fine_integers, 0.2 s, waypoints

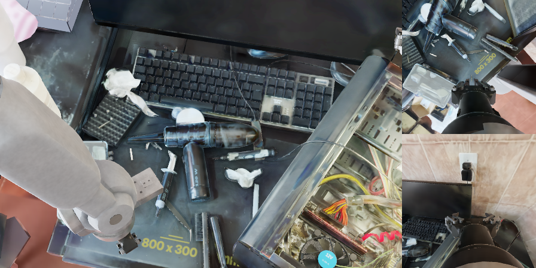R 653 -216 290, 78 11 -61, 15 -99 1, 102. L 267 234 13, 0 1 -100, -71 -70 0, 18. Camera 98 54 975, 40 8 -91, 20 -98 0
65271,-21589,28972,-27616,-2110,-13507,10180,26685,23420,1271,-28930,12116,35,1773

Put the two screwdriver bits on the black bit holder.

65271,-21589,28972,-27616,-2110,-13507,10180,26731,23384,904,-28893,12156,-24,0
